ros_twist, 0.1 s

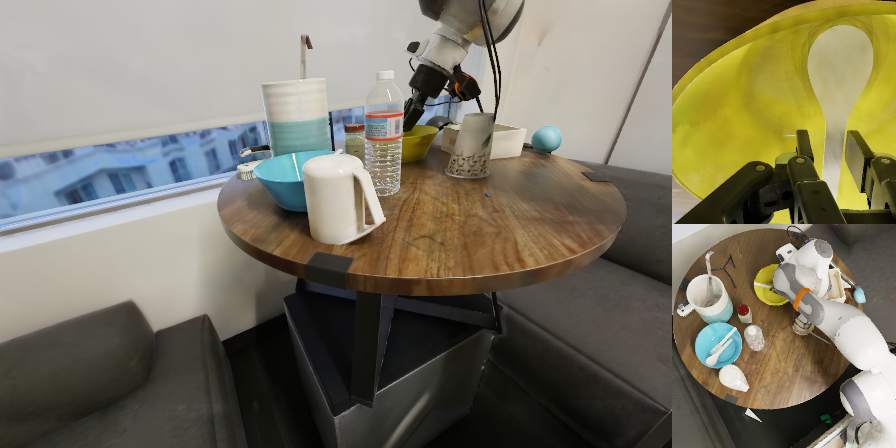R 691 -27 48, 30 36 -88, -77 64 0, 28. Camera 205 489 191, 74 -48 -48, -57 -82 -7

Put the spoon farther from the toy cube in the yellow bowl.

twist: {linear: {x: -0.005, y: 0.001, z: 0.048}, angular: {x: -0.08, y: 0.05, z: 0.00}}
gripper: {position: 0.027}
